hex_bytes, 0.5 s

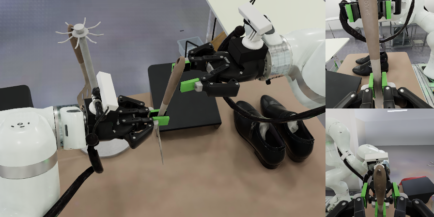R 36 416 430, -95 -2 -31, -31 1 95, 47. L -3 523 416, 93 21 30, 31 -2 -95, 15. Camera 857, 0 76 64, 100 0 0

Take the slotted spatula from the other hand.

7FB7FF86F80080080075F800800800800800800FEB
